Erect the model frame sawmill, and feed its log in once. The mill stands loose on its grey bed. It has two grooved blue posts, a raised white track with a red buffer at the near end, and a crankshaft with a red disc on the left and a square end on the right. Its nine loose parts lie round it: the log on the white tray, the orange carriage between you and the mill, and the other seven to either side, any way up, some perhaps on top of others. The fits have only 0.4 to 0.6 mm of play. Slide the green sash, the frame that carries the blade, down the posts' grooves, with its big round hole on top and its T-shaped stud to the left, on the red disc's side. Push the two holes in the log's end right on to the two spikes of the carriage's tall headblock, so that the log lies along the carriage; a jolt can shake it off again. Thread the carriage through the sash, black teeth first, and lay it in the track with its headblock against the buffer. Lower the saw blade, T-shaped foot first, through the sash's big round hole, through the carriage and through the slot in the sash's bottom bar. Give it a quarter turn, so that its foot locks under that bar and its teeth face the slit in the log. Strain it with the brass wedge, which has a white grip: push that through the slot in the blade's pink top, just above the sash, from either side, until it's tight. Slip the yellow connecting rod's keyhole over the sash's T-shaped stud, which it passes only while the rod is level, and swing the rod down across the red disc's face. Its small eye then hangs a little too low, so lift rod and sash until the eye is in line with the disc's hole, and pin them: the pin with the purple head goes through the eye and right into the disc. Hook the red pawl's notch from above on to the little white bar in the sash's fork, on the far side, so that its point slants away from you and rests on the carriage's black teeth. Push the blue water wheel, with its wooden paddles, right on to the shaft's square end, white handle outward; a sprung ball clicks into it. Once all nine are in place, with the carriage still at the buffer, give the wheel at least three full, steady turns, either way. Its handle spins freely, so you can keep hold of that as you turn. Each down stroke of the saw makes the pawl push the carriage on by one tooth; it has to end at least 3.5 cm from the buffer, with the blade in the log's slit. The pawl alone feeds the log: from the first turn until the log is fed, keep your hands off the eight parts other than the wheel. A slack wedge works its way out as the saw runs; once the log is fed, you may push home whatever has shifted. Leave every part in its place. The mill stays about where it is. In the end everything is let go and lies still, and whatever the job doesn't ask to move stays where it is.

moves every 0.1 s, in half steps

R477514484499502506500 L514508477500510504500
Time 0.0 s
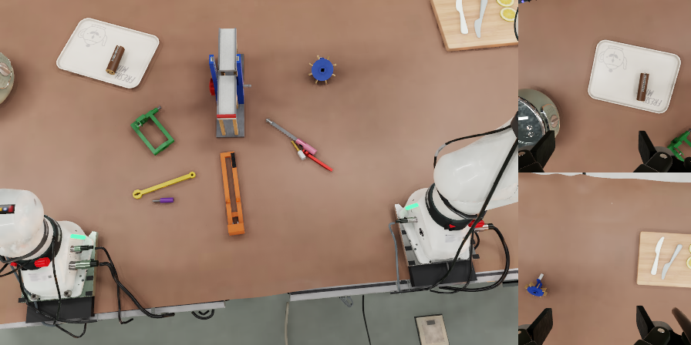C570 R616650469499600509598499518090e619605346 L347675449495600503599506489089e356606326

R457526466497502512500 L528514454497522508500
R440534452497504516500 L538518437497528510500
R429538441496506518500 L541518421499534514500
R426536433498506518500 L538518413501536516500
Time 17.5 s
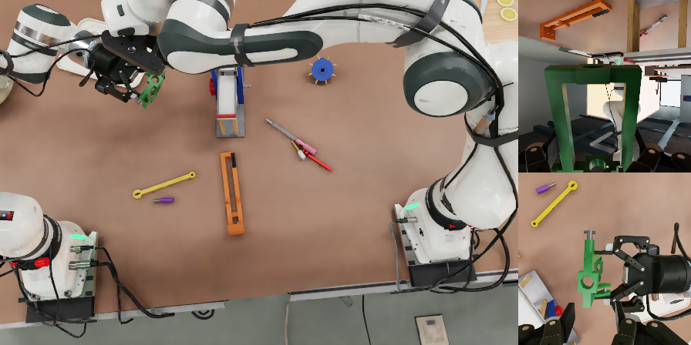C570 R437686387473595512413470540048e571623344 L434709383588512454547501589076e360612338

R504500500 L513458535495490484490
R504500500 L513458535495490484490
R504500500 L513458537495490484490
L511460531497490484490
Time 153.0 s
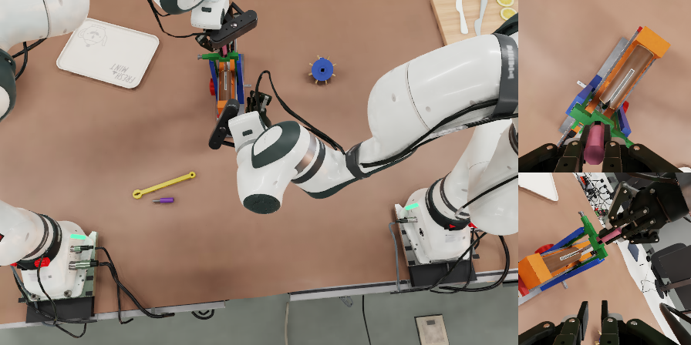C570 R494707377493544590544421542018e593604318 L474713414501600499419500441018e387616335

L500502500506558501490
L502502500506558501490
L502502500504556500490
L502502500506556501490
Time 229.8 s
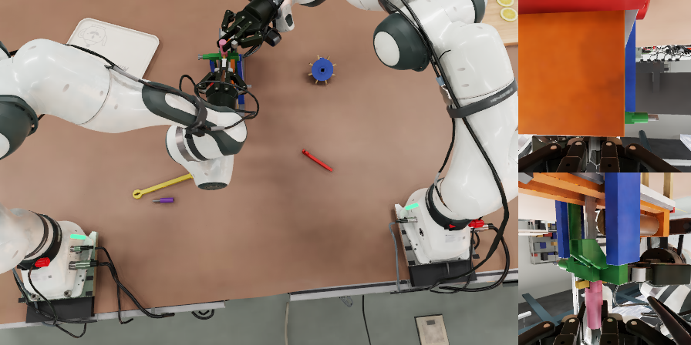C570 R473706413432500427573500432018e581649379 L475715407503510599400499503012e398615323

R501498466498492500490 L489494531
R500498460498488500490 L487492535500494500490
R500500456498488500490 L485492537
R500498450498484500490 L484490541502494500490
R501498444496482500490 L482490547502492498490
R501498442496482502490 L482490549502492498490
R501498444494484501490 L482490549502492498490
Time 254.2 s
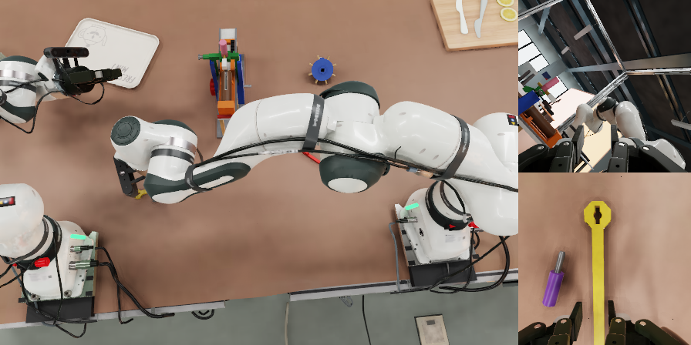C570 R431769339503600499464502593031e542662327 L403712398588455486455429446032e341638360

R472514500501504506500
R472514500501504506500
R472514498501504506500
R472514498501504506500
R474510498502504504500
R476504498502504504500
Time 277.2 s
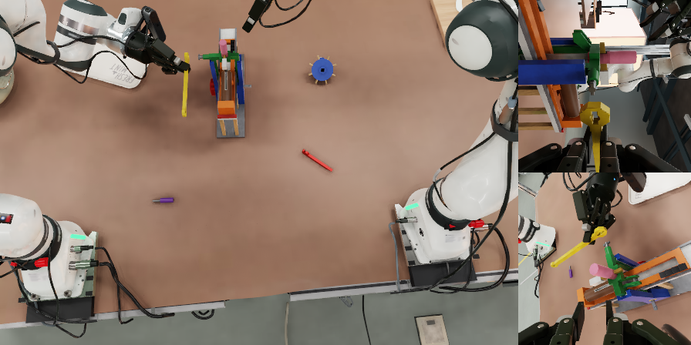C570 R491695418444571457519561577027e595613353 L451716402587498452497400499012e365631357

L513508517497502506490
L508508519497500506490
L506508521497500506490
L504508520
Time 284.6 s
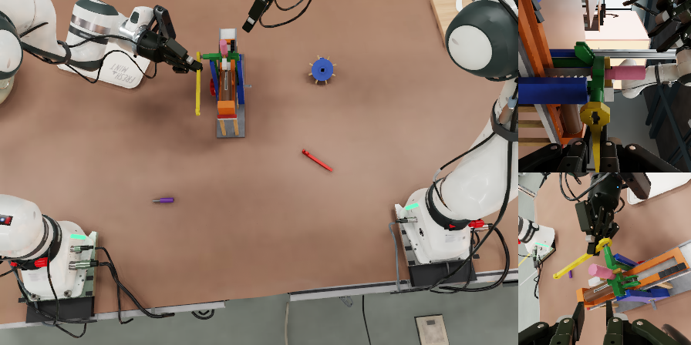C570 R491696418444572458519561577027e595613353 L458717404588500453500400499012e368632358

L514500499
L514500499
L512502499
L510502499
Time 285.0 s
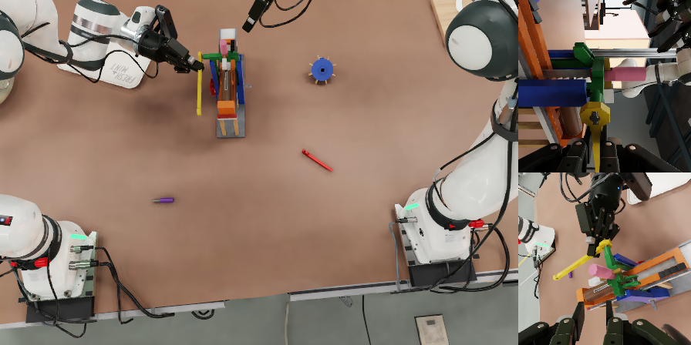C570 R491696418444572458519561577027e595613353 L459717404588500452500400499012e369633358

L508500501
L506500501
L506500499
L506500499
L506500501
L504500500
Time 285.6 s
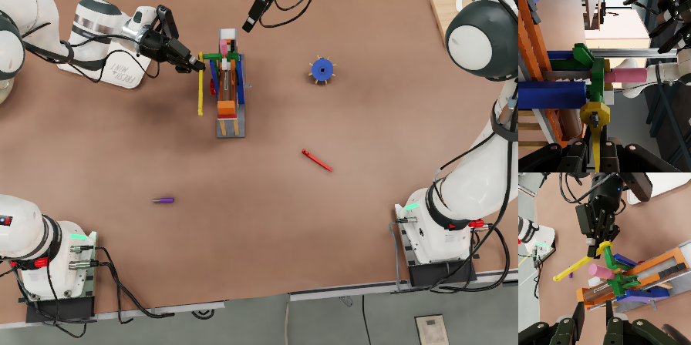C570 R491696418444572458519561577027e595613353 L460717404588500452500400499012e369633358

hold
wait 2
L500504500510502501490
L500508500520502500490
L500512500530502501490
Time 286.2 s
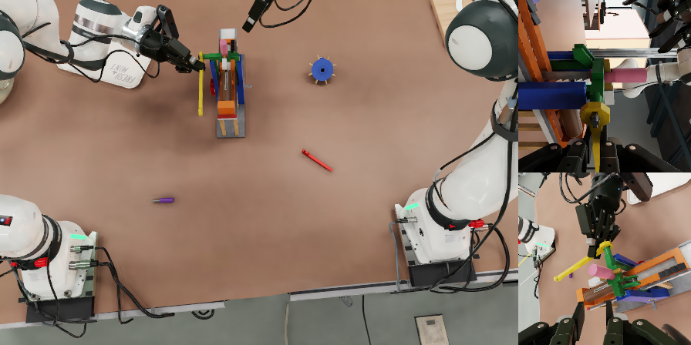C570 R491696418444572458519561577027e595613353 L460717404588501452499400497012e369632358

L500514502538502501490
L498516502544502504490
L500516502546500506490
L498516504546500506490
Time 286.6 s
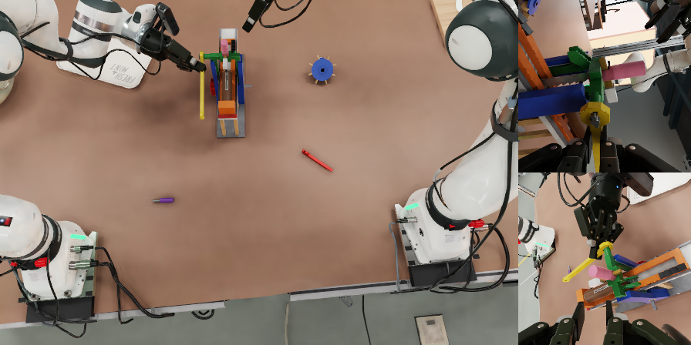C570 R491696418444572458519561577027e595613353 L461719404587508452498402481012e369631356

L494518503545500508490
L490518503545500508490
L488518505545500508490
L488518505543502508490
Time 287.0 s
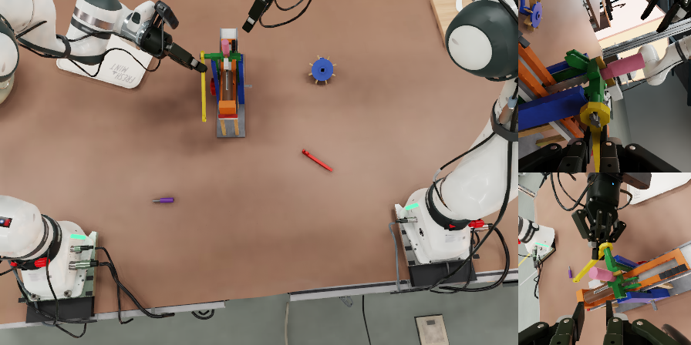C570 R491696418444572458519561577027e595613353 L461720405587517453499407463012e370627354

L486518505543502508490
L485518507544502506490
L487516507546500506490
L487516507546498506490
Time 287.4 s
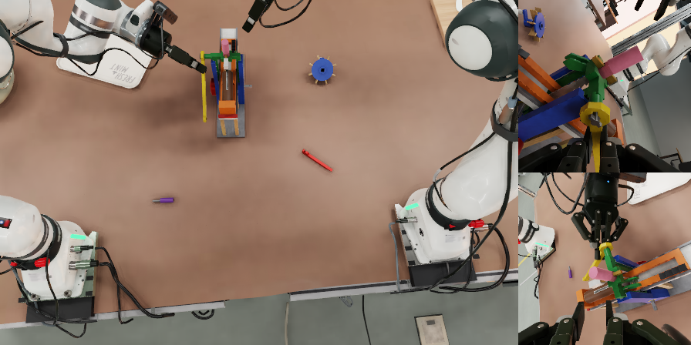C570 R491696418444572458519561577027e595613353 L461722405586526456498415447012e371624351

L487516507546498506490
L487516509546498506490
L487514509544498506490
L489512509544498506490
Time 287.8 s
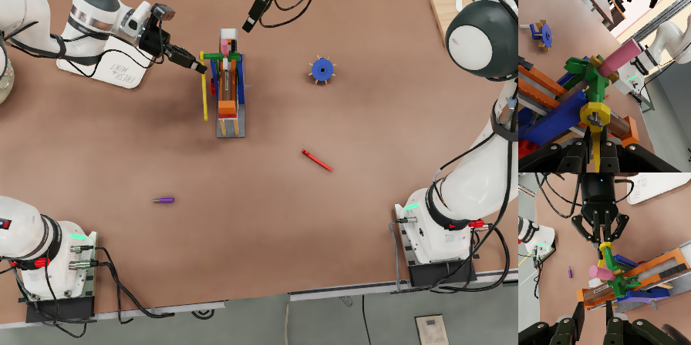C570 R491696418444572458519561577027e595613353 L460724407586535462499427432012e371621347

L489512509544496506490
L491510509544496504490
L493508509542496502490
L495506510542496502490
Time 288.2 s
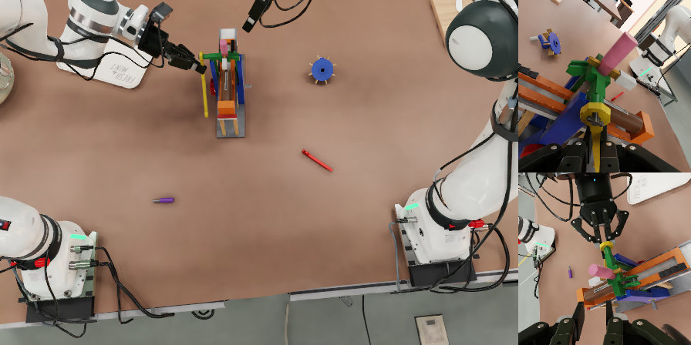C570 R491696418444572458519561577027e595613353 L460725408585542469500440420012e371617343

L495506510542496502490
L495506510542496502490
L495506510542496502490
L493504509540496502490
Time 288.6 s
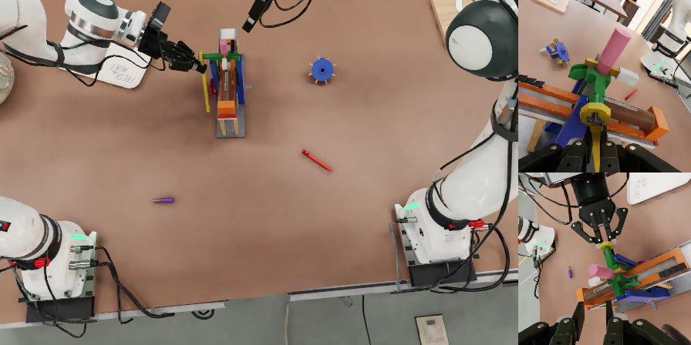C570 R491696418444572458519561577027e595613353 L460726410585547477500456410012e372615340

L493502509536496503490
L493502507534498503490
L493502507532498503490
L493502507532498503490
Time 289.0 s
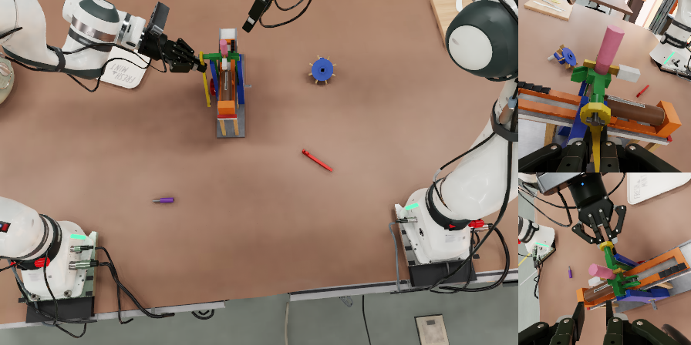C570 R491696418444572458519561577027e595613353 L460727411585550483501467405012e372613337

L493500507532498501490
L493500507532498503490
L493500507532498503490
L493500507532498503490
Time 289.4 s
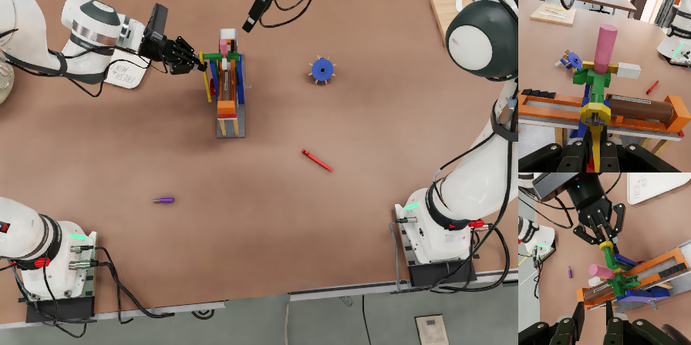C570 R491696418444572458519561577027e595613353 L460727412585551490501480402012e372612335

L493500507534498503490
L495500508534498503490
L495498508534498503490
L496498504524498502490
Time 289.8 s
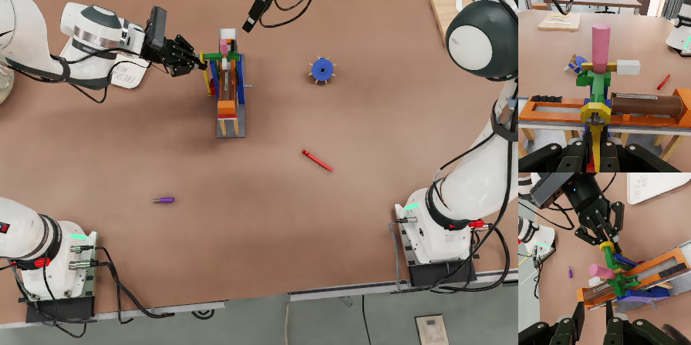C570 R491696418444572458519561577027e595613353 L460727414585552498501495400012e372611333

L496498502516498503490
L496498500510500503490
L496498500510500503490
L496498500508500503490
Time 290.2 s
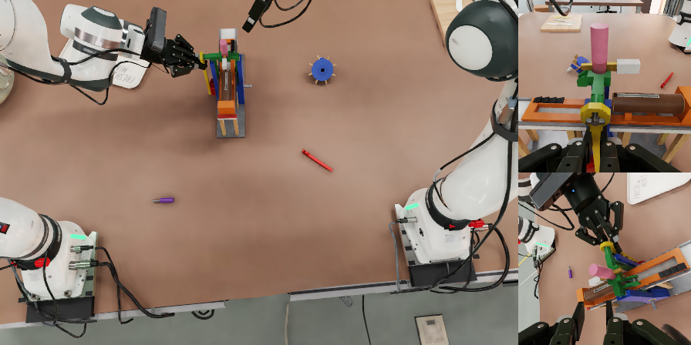C570 R491696418444572458519561577027e595613353 L460727414585552500502497400012e372610333

L496498498508500503490
L496498498508500501490
L496498498508500501490
L496498498508500501514
L496498498508500503514
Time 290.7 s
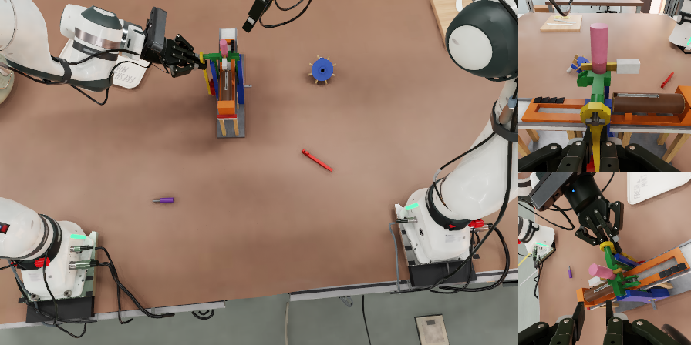C570 R491696418444572458519561577027e595613353 L460727414585552500502497400017e372610333

L496498498508500503514
L494498497508500503500
L492496495
L490496495
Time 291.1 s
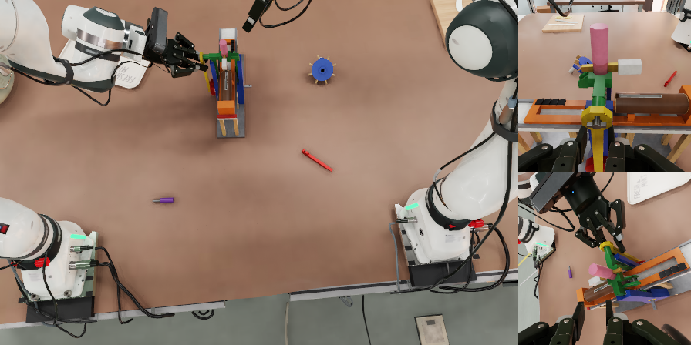C570 R491696418444572458519561577027e595613353 L461727415585553502502500400026e373610332

L491496493
L491498491
L491500491
L493500493
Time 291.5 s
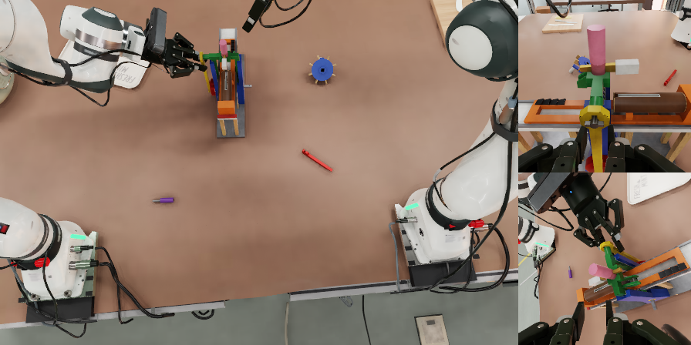C570 R491696418444572458519561577027e595613353 L460727414585553502502501400026e373610331

L494500497
hold
hold
R501504470503498494533 L486494503
